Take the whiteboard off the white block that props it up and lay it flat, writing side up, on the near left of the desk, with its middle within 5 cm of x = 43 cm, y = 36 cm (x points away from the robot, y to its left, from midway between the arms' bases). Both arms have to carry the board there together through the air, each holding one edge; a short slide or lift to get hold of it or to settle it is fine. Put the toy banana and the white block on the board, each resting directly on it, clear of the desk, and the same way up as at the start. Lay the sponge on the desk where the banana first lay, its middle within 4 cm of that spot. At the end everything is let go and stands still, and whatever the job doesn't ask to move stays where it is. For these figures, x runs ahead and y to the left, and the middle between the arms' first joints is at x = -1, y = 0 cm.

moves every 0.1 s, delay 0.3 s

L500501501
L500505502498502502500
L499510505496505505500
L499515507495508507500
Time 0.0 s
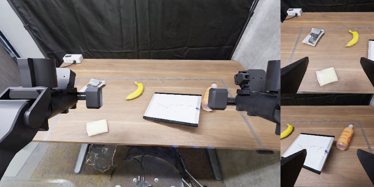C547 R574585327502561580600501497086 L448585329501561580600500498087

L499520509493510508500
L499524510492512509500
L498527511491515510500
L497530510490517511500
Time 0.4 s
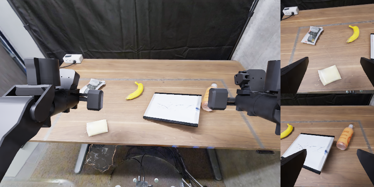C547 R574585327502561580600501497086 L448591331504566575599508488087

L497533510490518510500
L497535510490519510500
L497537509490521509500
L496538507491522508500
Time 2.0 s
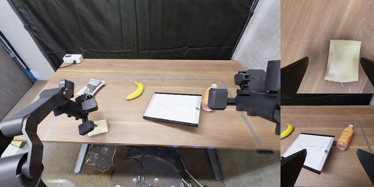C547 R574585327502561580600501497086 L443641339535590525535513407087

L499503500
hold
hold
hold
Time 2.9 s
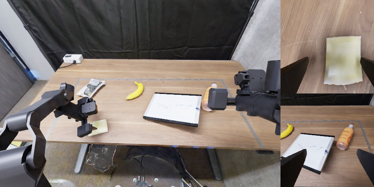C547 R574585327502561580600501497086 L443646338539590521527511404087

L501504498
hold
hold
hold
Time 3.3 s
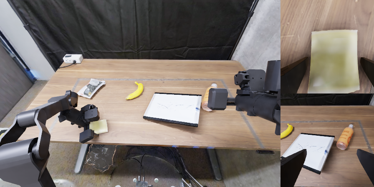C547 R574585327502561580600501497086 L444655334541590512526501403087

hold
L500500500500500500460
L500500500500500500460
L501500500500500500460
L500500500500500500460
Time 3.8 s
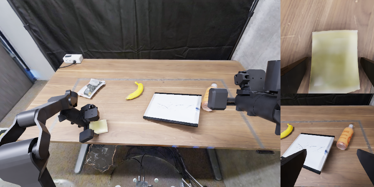C547 R574585327502561580600501497086 L444655334541590512526501403072

L500501500500500500460
L500500500500500500460
L506490499499496502490
L513480499498491503490
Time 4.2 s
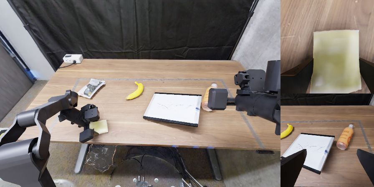C547 R574585327502561580600501497086 L444655334541590512526501403065

L518479499497487504490
L519485499497486503490
L519488499497486503490
L519488499498486503490
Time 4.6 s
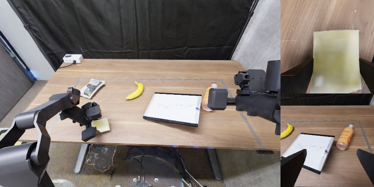C547 R574585327502561580600501497086 L448649333537592514535500406065

L512492500499492502490
L504498500
hold
hold
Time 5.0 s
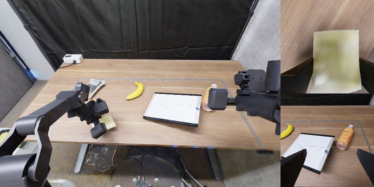C547 R574585327502561580600501497086 L455645333530594517551499414065

L501500500500499500490
L503502500500496501490
L505505501500492501490
L508508501500489502490
L510509502500486502490
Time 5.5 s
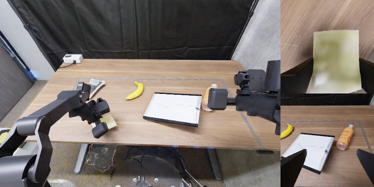C547 R574585327502561580600501497086 L455645333530594517551499414065

L513510502501483501490
L514510502502481501490
L515510501502480500490
L515509500503479499490
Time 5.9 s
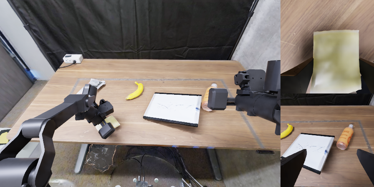C547 R574585327502561580600501497086 L458648334525595521565500424065

L515508500504479498490
L515507499504480497490
L514506500504482496490
L512505499504484496490
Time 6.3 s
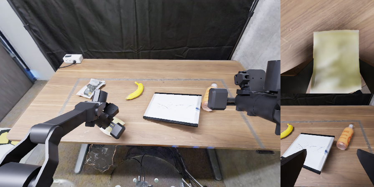C547 R574585327502561580600501497086 L465652334517593532585503448065

L510503499504486496490
L507502499503490497490
L504501499502494498490
hold
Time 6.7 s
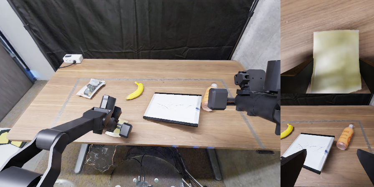C547 R574585327502561580600501497086 L470655333513591540595500468065

hold
hold
hold
hold
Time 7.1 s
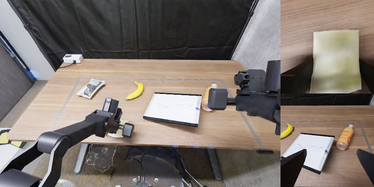C547 R574585327502561580600501497086 L471655333512590542596499473065

L500500500500500500522
L500500500500500500522
L500499500500500500521
hold
L495479499501502501500
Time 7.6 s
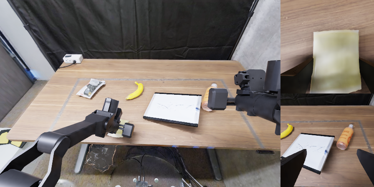C547 R574585327502561580600501497086 L471655333512590542596499473084

L490459499502505502500
L479459499505510505500
L471471497507514507500
L467478496508516508500
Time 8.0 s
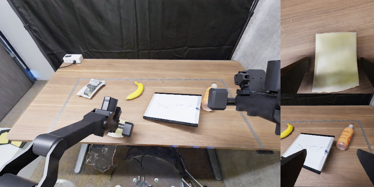C547 R574585327502561580600501497086 L469647333512589543596501471086

L468479496508516508500
L468478496508515509500
L468479495507515510500
L481487497504509506500
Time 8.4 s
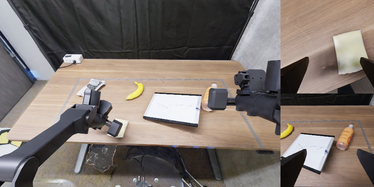C547 R574585327502561580600501497086 L457636332513586550587514453086

L494496499501503502500
hold
hold
hold
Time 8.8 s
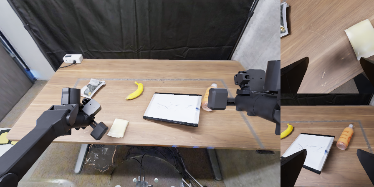C547 R574585327502561580600501497086 L448631331512583554579525443086

hold
R500501500
R499503501500498497500
R498505503501496494500
R497508504502494490500
R496512505502492487500
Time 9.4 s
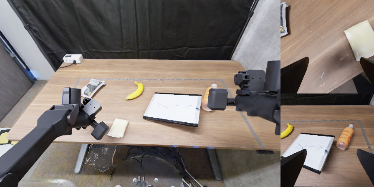C547 R574586327502561579600500498086 L449631331512583554579524444086

R494514506503491485500
R493516506503489483500
R493518505503489481500
R492520504503488478500
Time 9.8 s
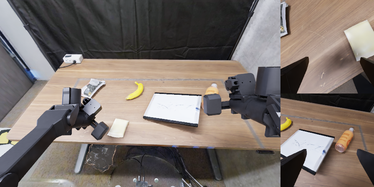C547 R572591329502558581598483509086 L449631331512584554579524444086

R491522503504487477500
R491523502504486476500
R490524500504487475500
R490525497504487474500
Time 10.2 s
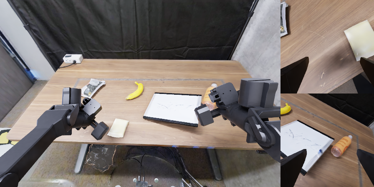C547 R568599330504554584586456525086 L449631331512584554579524444086

R491525495504487473500
R491524494504487473500
R492523492504488474500
R493523490504489475500
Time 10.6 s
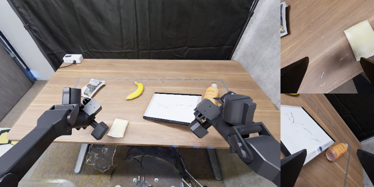C547 R565608330505549587563431535086 L449631331512584554579524444086

R494522488504490475500
R495520488504491476500
R496519487504491478500
R497516487504492480500
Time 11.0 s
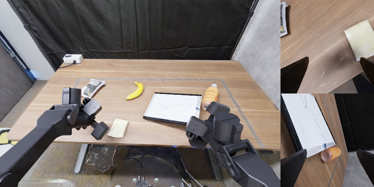C547 R562617326505542590528412539086 L449631331512584554579524444086

R498515487502494481500
R499512488502495483500
R500511490502496486500
R500508491502496489500
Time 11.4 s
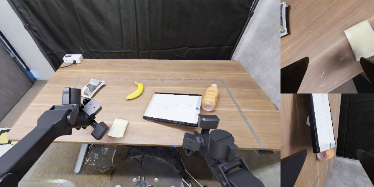C547 R560626320506536593492407536086 L449631331512584554579524444086

R500505493502497492500
R501503496501499495500
hold
hold
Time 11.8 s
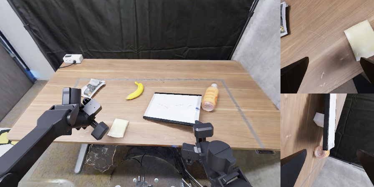C547 R560629316506532594474409533086 L449631331512584554579524444086

hold
hold
hold
hold
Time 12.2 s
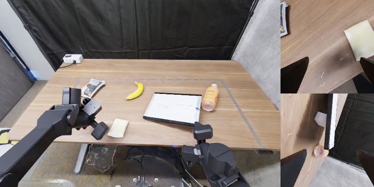C547 R560629316506532595473409532086 L449631331512584554579524444086

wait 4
R500501504
R500502514
R500504525
R501508533
R503512535
R504513530
R503510520
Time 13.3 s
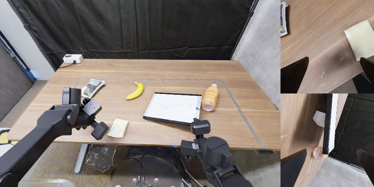C547 R561631325507532594473409533086 L449631331512584554579524444086

R501505508
hold
hold
hold
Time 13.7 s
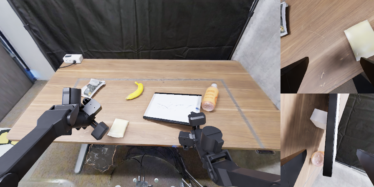C547 R562635333507532594474409533086 L449631331512584554579524444086

hold
R500500500500500500460
R500500500500500500460
R500499500500500500460
R500500500500500500460
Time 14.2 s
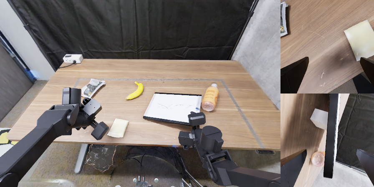C547 R562635333507532594474409533079 L449631331512584554579524444086

R500500500500500500471
R500501500500500500484
R500501500500500500490
R500502500500500500490
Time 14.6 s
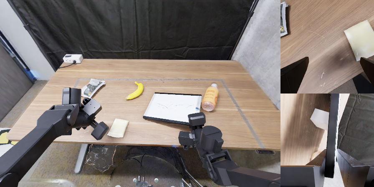C547 R562635333507532595474409532014 L449631331512584554579524444086

R500501500500500500490
R497490500498501503490
R494480501497501507490
R494475503496503510490
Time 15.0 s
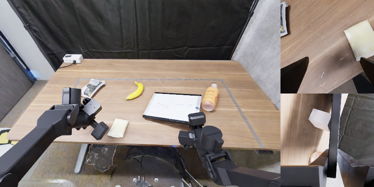C547 R562635333506531595474409531011 L449631331512584554579524444086

R496475505496504512490
R499480505492504513491
R503485506490504513492
R502492504493502508492
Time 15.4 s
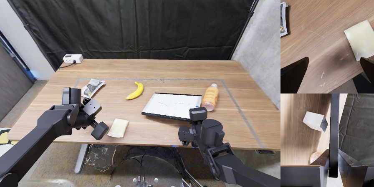C547 R560627334506538592485409539009 L449631331512584554579524444086

R500497501498500503492
R500498501
hold
R499498501
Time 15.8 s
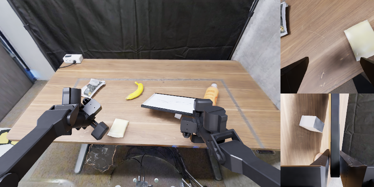C547 R561624335505548588498412548009 L449631331512584554579524444086

R500498501
hold
hold
hold
L503500503501502500500
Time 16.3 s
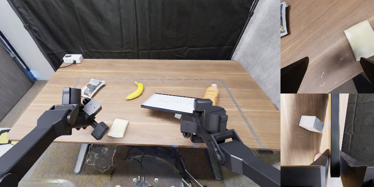C547 R560624335504547588497412547009 L449631331512584554579524444086

L510500510505508502500
L522499519510516504500
L534498526514523506500
L544497529517527508500
L553495529521530509500
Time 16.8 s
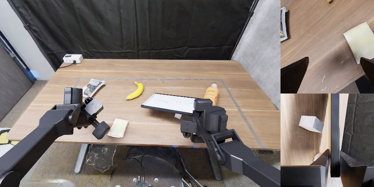C547 R560624335504547588497412547009 L453631335516580557572530437086

L559494525523532509500
L561493520525532509500
L561492514525530510500
L556492507524526509500
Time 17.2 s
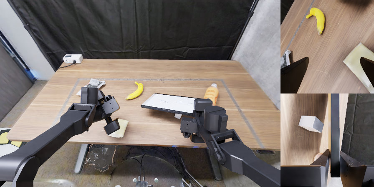C547 R560624335504547588497412547009 L473629346534566567538556426086

L548492502520522507500
L537494499516516504500
L522497498510510503500
L509499499504504501500
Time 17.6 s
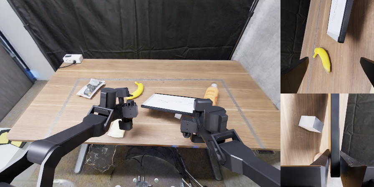C547 R560624335504547588497412547009 L493627350552550569507578438086

hold
hold
hold
hold
